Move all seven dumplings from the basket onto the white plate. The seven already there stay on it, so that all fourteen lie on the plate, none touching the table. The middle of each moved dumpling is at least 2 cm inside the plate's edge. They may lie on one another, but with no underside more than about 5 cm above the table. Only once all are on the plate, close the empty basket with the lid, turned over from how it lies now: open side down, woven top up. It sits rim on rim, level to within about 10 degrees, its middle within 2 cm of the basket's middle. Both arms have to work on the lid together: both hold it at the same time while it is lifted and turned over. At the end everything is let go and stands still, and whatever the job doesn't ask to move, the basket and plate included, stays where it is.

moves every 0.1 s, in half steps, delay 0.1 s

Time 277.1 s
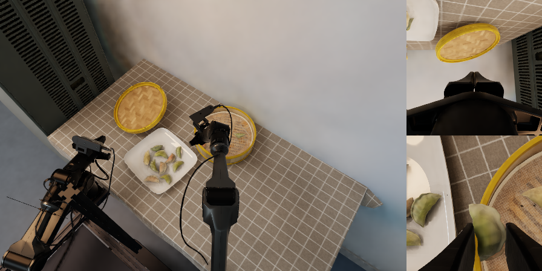C559 R491742397471587540581500559021 L400727389526535590405492530000

R449510460497454485500
R452514465497456485500
R457524469497456485500
R463534474495458486500
R477532484496468491500
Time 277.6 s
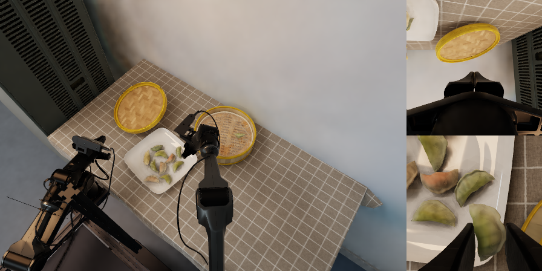C559 R480749387468592523555499583021 L400727389526535590405492530000

R487528495497480492500
R494520506501488494500
R498514511502492496500
R499508513503492498500
R497504514505494497500
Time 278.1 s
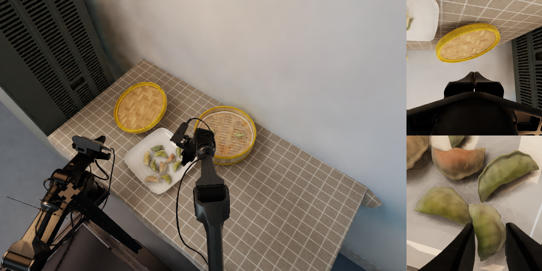C559 R478759383468594514547503588021 L400727389526535590405492530000

R497500514505494497500
R497498514506496498500
R498496516506496498500
R498498516505496497500
R498494516506496498500
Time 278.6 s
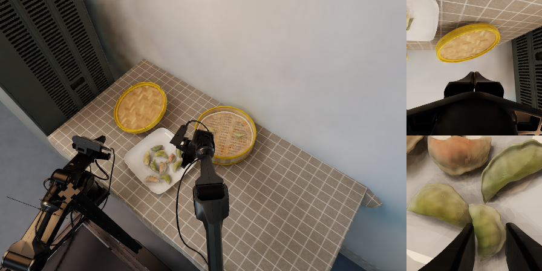C559 R477762383468594511545504589021 L400727389526535590405492530000

R498488516506496498500
R498484516506498498500
R498482516507498500514
R501480516507498500511
R501482516509498499505
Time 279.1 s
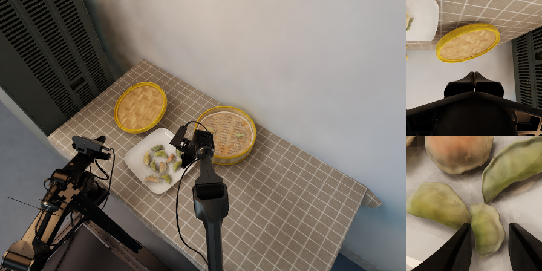C559 R477763383468594511543504590032 L400727389526535590405492530000

R502484513506500498500
R501490509
R501490504
R499494503
hold
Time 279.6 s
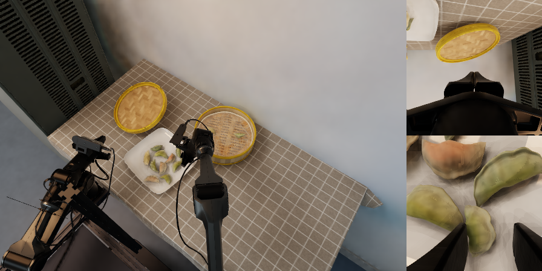C559 R477762385469594513543502590032 L400727389526535590405492530000

hold
hold
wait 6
R502482499501506502500
R504466499501510504500
R511448502499522510500
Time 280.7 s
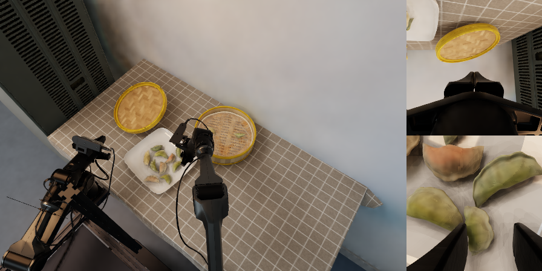C559 R477759385469594514544501590032 L400727389526535590405492530000

R518440502496532515500
R528442505493540519500
R538444510493544522500
R546452518495544521500
R548458521495544521500
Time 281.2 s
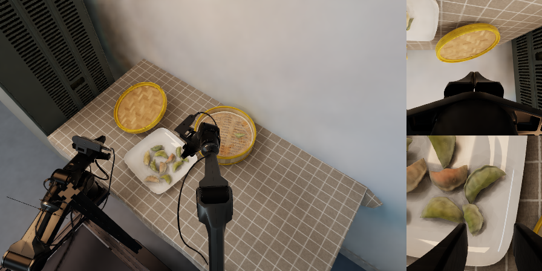C559 R482746387464591521565508576032 L400727389526535590405492530000

R549468522493540519500
R545478520492536517500
R537488516494530516500
R523500509493520512500
R519508507494514509500
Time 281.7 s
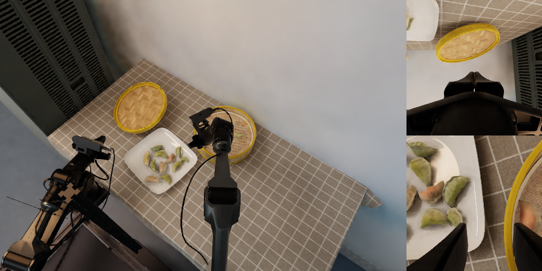C559 R490740391462588527579516559032 L400727389526535590405492530000

R518510509494512509500
R520512508494514509500
R520514508494514509500
R519514507494514509500
R519512507494512509500
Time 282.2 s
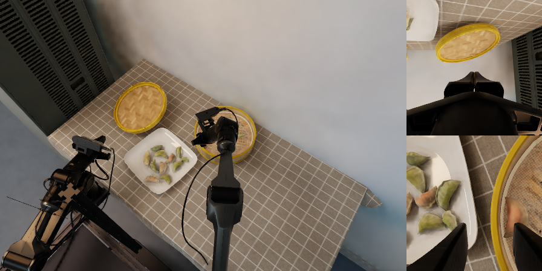C559 R494740393461587529584521551032 L400727389526535590405492530000

R516512506496512508500
R512512504496508505500
R507512503496504505500
R504512502
R503512501
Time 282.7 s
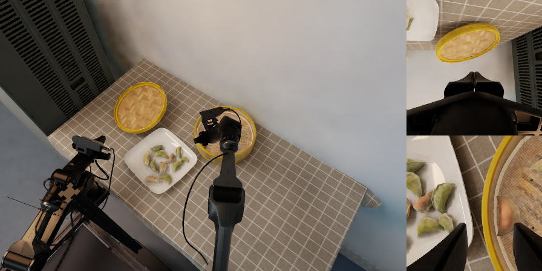C559 R496740394460587529585523547032 L400727389526535590405492530000

R503512501
R503512501
R503510501
R502506499
hold
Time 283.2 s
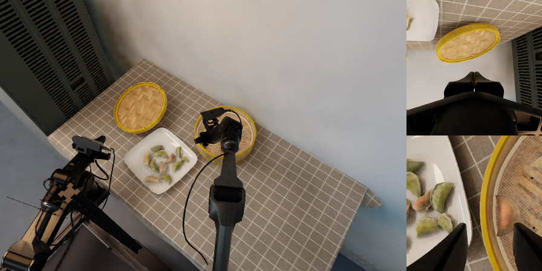C559 R496742394459587529585525546032 L400727389526535590405492530000

hold
hold
R505520518503500498500
R509536535506500498500
R508534533
R504538524503498498500
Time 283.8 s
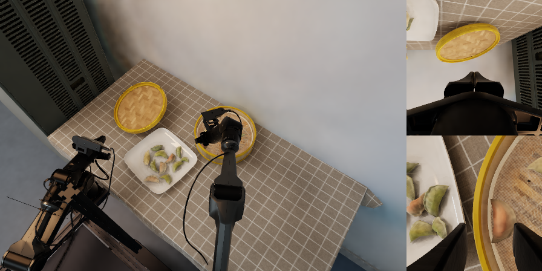C559 R497746397459587529585525546032 L400727389526535590405492530000

R501536516502498499500
R500534514
R499532513500498500500
R499524510
R500528507
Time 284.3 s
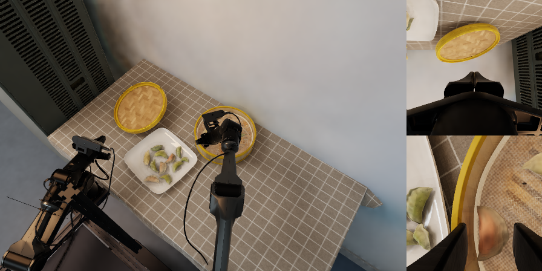C559 R497753399459587528585526546032 L400727389526535590405492530000

R499524506
R497520507499498498500
R496520505
R495520503
R496512501
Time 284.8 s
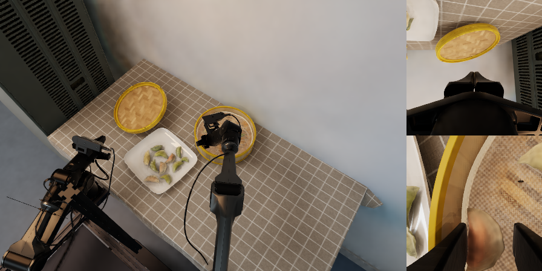C559 R497757400459587527585526546032 L400727389526535590405492530000

R496510501
R498510501
R498510501499498498495
R498508501499498498495
R496508498499498498492
R498508497499498498492
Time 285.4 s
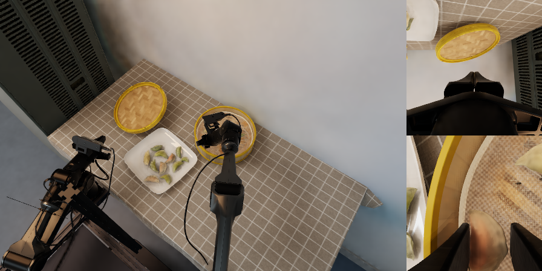C559 R497757400459587528585526546026 L400727389526535590405492530000

R498508497499500498492
R498506497499500498492
R499506498499500498492
R499506498499500498495
R499506498500500500506
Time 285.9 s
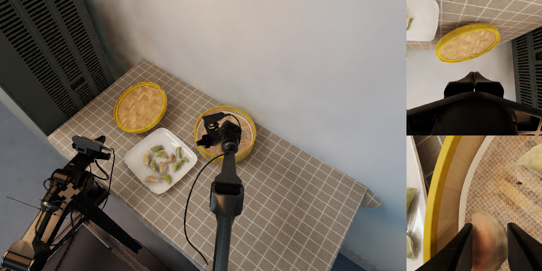C559 R497757400459587528585526546023 L400727389526535590405492530000

R499504498
R499504498
R499504498
R499504498
R499504498
R499504498
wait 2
R503486501502500499500
R507468503506500498500
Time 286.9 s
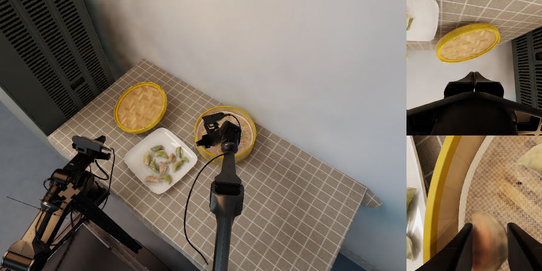C559 R497757400459587528585525546023 L400727389526535590405492530000

R512444507509504496500
R517418510514506493500
R498386518524508489500
R478362525529510485500
R447388521524506486500
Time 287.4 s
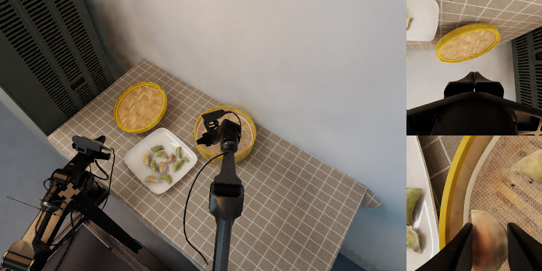C559 R497747401465587534587517546023 L400727389526535590405492530000

R429428512517502489500
R420460506512498492500
R448470506508500494500
R453478505508500494500
R447484504508500494500
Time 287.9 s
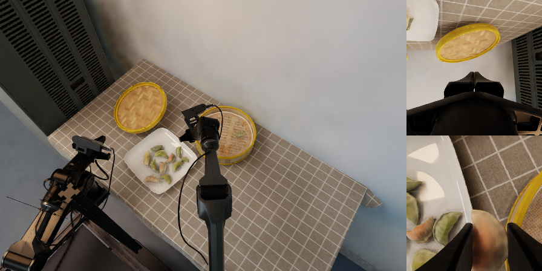C559 R482744400470588536586509550023 L400727389526535590405492530000

R436492505508500494500
R451486506508502497500
R453500505505502497500
R453516505504502495500
R454524507503502493500
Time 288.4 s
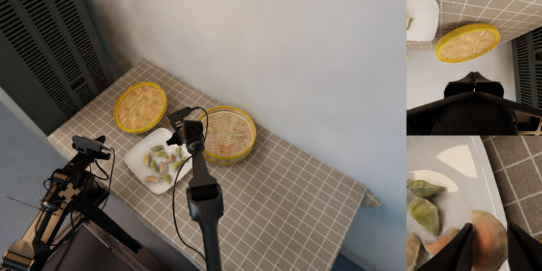C559 R470748399473590535585505553023 L400727389526535590405492530000

R466514506504502495500
R477510508503502498500
R488506515504504499500
R498506518504506499500
R499502520506506501500
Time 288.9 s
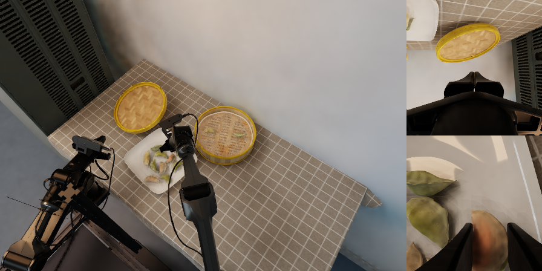C559 R464758396477593530584503554023 L400727389526535590405492530000

R499494520507506500500
R501496516504504499500
R503500515
R507502514
R511502512
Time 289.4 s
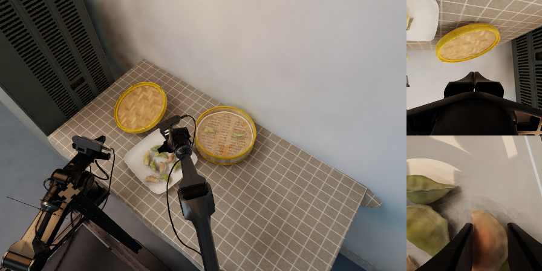C559 R462761397477592531584503554023 L400727389526535590405492530000

R511502512502506499500
R511500512
R511498509
R513494508502504499514
R516492509502504499511
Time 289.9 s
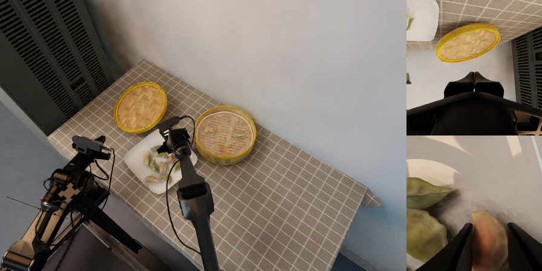C559 R461763398478592531584502554028 L400727389526535590405492530000

R513488508502504499505
R512480511
R509478510
R504480509
R501482509
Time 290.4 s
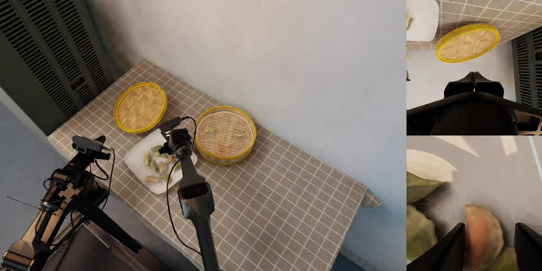C559 R463764398479593531585502553034 L400727389526535590405492530000

R499484506
R499488506
R499492503
hold
hold
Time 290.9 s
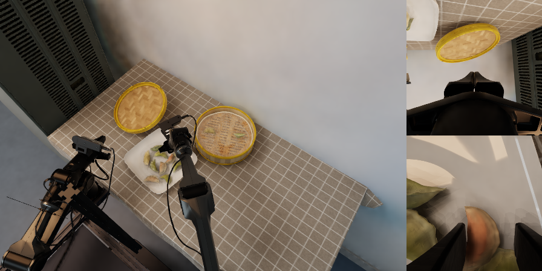C559 R463762399479592532585501552034 L400727389526535590405492530000

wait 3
R501474497503500501500 L512496499495506503514
R502448496507500503500 L523490499490514507510
R512426492507502507540 L534486501487520509524
R519422489506506513540 L540484502485524510517
R525422488504508517528 L543484503485524510509
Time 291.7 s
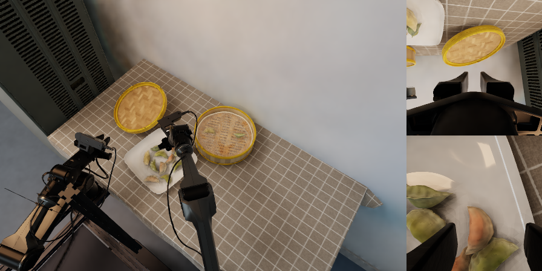C559 R464752399478591536586501551057 L403726389531542585408490538022

R515454490501504512508 L530486502492516506500
R524462486499504513500 L529488504492516506517
R536464478497506514500 L536490507490518509517
R549456472496508515500 L544488509488522511509
R535466481498506511500 L533488506493516507500
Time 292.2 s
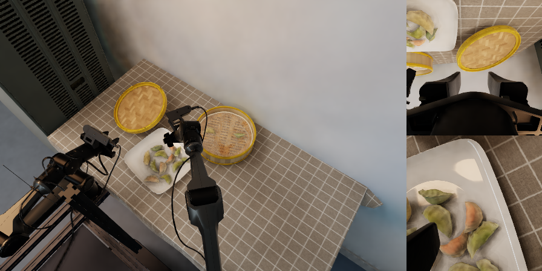C559 R471739397472588539588508546074 L410725389539553576415488552043

R540472480496508512500 L537488509493516507500
R548478475496510515500 L547488512490518507500
R558476468494512516500 L556486515487522509500
R545482477496510512500 L539488512492516506500
R546484476496510512500 L544492511492516506500
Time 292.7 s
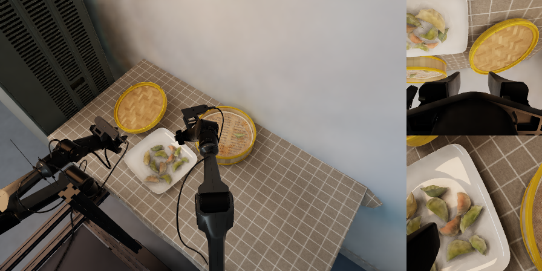C559 R483731393468585541591516537074 L419723391544561566424487563044

R554488473496512515500 L554496512488518508500
R561488469494514516500 L566496516487522509500
R548492478496512512500 L547496512492516506500
R549494476497512514500 L552498513491518508500
R554496473496514515500 L563502515490518509500
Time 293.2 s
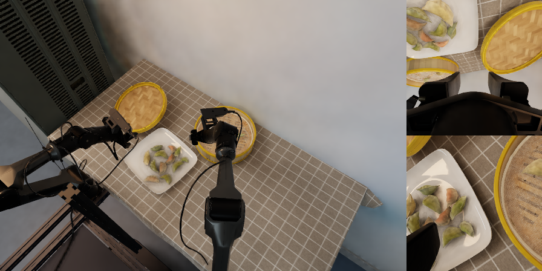C559 R496726388465583544593525526074 L430722395548569555435486574044

R564494469495516518500 L578502520486522512500
R548496478497512514500 L555502514490516507500
R549498476497514514500 L557506512491516508500
R557500474498516516500 L566510511490518509500
R564500469498518518500 L579510517488520511500
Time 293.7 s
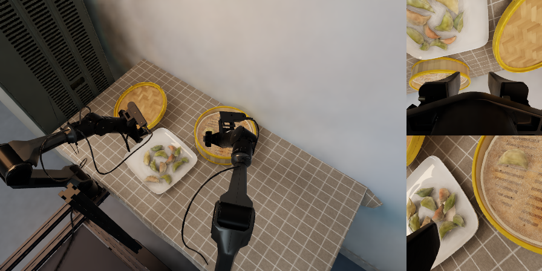C559 R509724384463580547593534514074 L444723399549576543446487583044

R550502478499514513500 L556506511491516508500
R548502478500514514500 L556510511490516507500
R554504476501516516500 L566512511490518507500
R563504472501520519500 L578514515488520508500
R549504479500516514500 L556510508492514506500
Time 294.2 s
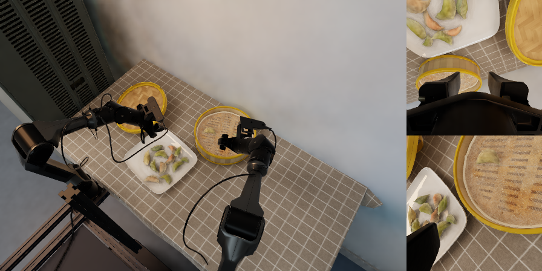C559 R523723379463576553590543500074 L458725404548581533458489590044

R546504479500516514500 L556512508492514506500
R553506474501516516500 L564514510492518506500
R560508471502518518500 L578516515492520506500
R546508479502514513500 L555512506493516504500
R545508481502514513500 L555514504492516503500
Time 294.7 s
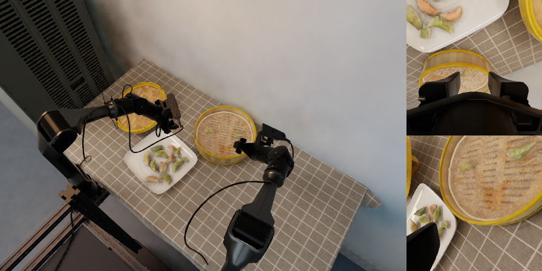C559 R537723374465573559585551488074 L471729408548584524469490595044

R551508480503518515500 L563518508492518503500
R563510475505520518500 L577520511493522504500
R546512479503516515500 L555514504493516504500
R519510489501506509500 L554514502494516502500
R498510497 L564516505496518501500
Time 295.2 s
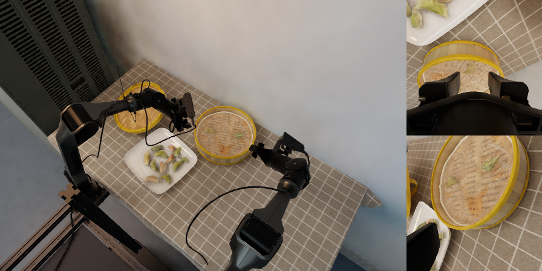C559 R548723370468569565579558478074 L483733411548586517480492598044

R488510501 L573516509496522501500
R488510501 L554514502496518501500
R488510501 L545512499496516501500
R491510501 L539512498497514499500
R491510501 L538510496497514499500
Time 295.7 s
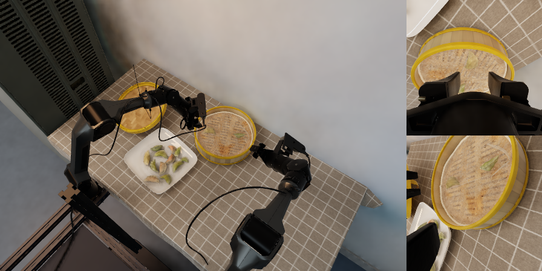C559 R547723370467568565579558479074 L494737414548587511491492599044

R496508501 L533508495497512499500
R497506499 L526506492497510499500
L522504493497508499500
L519502492497508499500
L519502492497508499500
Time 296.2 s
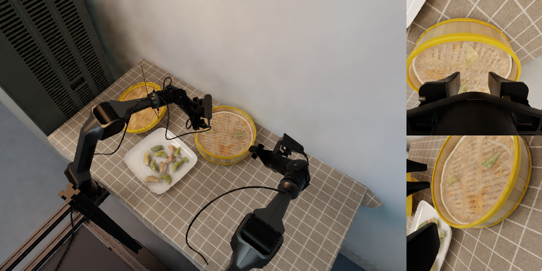C559 R546724370466568565578559480074 L500739415549587508498492600044

L519502492497508499500
L519502492496506501500
L513498491494504499500
L505496489
L501494490
